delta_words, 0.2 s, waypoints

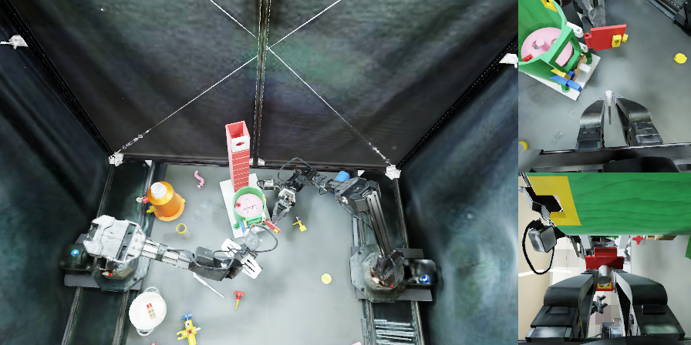R 96 1105 349, -53 -2 -85, -1 100 -2, 12. L 23 1126 252, 46 76 47, 74 -3 -67, 10. Camera 1226, 4 90 44, 100 -4 0

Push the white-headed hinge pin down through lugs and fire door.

R left 7 up 1 away 4 tipaway 0 close 12 L left 1 down 6 tipleft 1 close 10
